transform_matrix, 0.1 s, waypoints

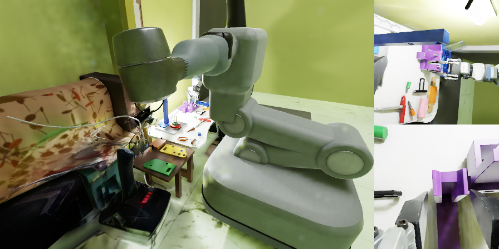R 389 -359 49, 2 50 -87, 100 -1 1, 38. L 365 68 329, 51 -72 -47, 10 -49 87, 101. Camera -223 800 567, 44 -77 -46, -87 -49 -1
right matrix: 0.007 1.000 0.016 0.389 0.868 -0.014 0.496 -0.359 0.496 0.010 -0.868 0.049; gripper: 0.038
left matrix: 0.854 0.101 0.510 0.365 0.489 -0.489 -0.722 0.068 0.177 0.866 -0.467 0.329; gripper: 0.101

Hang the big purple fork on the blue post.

right matrix: 0.007 1.000 0.005 0.388 0.866 -0.009 0.501 -0.354 0.501 0.001 -0.866 0.040; gripper: 0.000
left matrix: 0.854 0.100 0.510 0.365 0.489 -0.489 -0.722 0.068 0.177 0.866 -0.467 0.329
